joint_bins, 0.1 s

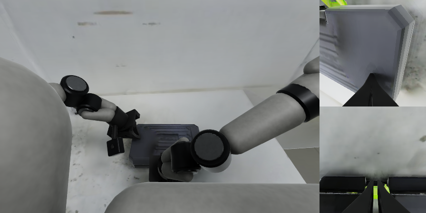R joints -77 25 -110 -131 -46 22 -66, 252 40 59, 22 0 -98, -2 100 -1, 5. L joints -49 72 -65 -114 -55 -48 -21, 370 140 86, 1 -51 -86, -1 86 -51, 0. Torso joints 560. Base. Camera 62 60 543, 70 1 -71, 1 -100 -1

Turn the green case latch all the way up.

127 130 131 128 130 124 128 18 128 128 128 128 128 128 128 0 128 128 128 128
